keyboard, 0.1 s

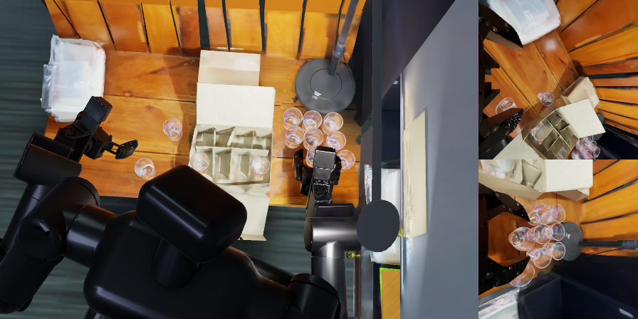R 207 1554 359, 9 71 70, 99 0 -13, 48. L -299 1460 407, 36 82 44, 78 0 -63, 82. Camera 1620, 0 98 22, 100 0 0

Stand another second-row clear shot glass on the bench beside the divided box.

R> a1 r2 w2 x45
